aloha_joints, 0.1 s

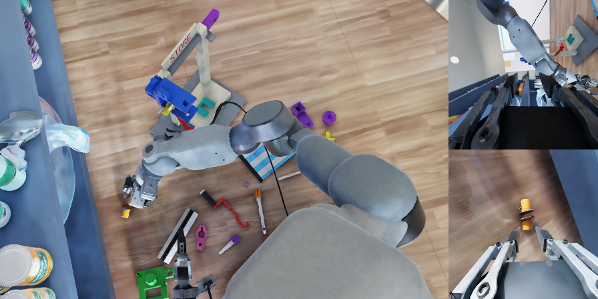R joints -17 81 -59 46 -14 4 -30, 500 83 33, 17 47 -87, 78 47 41, 34. L joints 103 -40 2 -115 80 11 -37, 256 48 372, 73 -68 6, 11 3 -99, 46. Camera 116 44 1433, 19 -20 -96, -72 -69 0
[1.791, -0.697, 0.034, -2.009, 1.394, 0.184, -0.645, 0.46, -0.291, 1.407, -1.033, 0.799, -0.246, 0.072, -0.532, 0.34]

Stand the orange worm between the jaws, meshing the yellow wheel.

[1.791, -0.697, 0.034, -2.009, 1.394, 0.184, -0.645, 0.45, -0.297, 1.434, -1.038, 0.754, -0.251, 0.089, -0.520, 0.33]
